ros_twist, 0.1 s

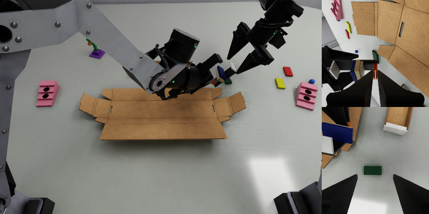R 402 -224 62, -5 43 -90, 98 18 4, 63. L 331 -136 64, 46 -70 -55, 1 62 -79, 7. Camera -88 8 471, 62 -1 -78, -2 -100 0

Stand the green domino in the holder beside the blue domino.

right_twist: {linear: {x: -0.004, y: -0.004, z: 0.015}, angular: {x: 0.00, y: 0.00, z: 0.00}}
right_gripper: {position: 0.064}
left_twist: {linear: {x: 0.000, y: 0.000, z: 0.000}, angular: {x: 0.00, y: 0.00, z: 0.00}}
left_gripper: {position: 0.000}
